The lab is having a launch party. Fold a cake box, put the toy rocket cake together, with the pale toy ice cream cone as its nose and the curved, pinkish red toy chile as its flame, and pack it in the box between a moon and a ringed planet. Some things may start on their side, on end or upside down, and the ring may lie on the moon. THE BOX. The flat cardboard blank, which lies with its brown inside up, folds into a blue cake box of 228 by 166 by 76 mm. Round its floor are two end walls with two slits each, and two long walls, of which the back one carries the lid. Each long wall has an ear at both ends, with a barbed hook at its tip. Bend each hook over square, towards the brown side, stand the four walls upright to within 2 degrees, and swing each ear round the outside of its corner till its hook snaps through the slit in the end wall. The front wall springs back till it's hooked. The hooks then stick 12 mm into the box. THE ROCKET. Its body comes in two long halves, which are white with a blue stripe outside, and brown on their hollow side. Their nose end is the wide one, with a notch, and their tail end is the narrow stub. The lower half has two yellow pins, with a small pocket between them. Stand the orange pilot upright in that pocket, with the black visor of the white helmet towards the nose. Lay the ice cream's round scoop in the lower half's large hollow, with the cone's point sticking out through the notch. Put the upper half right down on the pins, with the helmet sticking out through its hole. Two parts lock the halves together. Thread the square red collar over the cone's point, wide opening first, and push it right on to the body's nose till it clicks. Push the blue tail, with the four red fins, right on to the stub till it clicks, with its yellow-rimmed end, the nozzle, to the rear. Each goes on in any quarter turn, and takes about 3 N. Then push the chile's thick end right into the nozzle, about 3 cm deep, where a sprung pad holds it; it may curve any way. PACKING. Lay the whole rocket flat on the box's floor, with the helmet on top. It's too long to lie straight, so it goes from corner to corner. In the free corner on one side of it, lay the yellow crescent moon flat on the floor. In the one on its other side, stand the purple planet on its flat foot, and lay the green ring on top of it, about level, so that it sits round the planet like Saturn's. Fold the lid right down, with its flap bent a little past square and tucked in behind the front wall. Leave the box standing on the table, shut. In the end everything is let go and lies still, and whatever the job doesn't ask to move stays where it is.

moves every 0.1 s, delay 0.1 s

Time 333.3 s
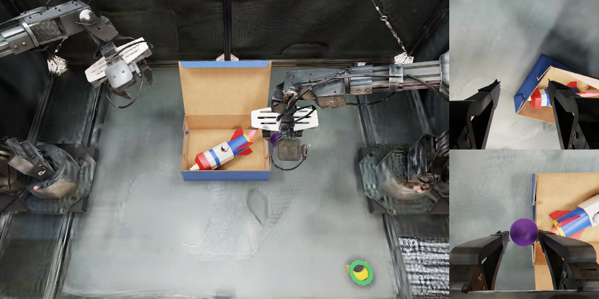C564 R525682344502600500600498500037 L440660368524597489585485551053

R458502485 L493503509494487500495
R461502485 L491503510493484500495
R465502487 L490503511493483500495
R476500494 L494503509495488500500
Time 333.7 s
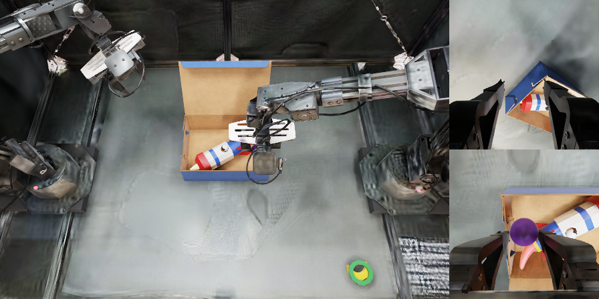C564 R513685337503600500600497501037 L437660371526596489574488566044

R486497499 L495504510494487500500
R491495503 L494505511493485500500
R493495504 L496505510494488500500
R493495503 L497505510494490500500
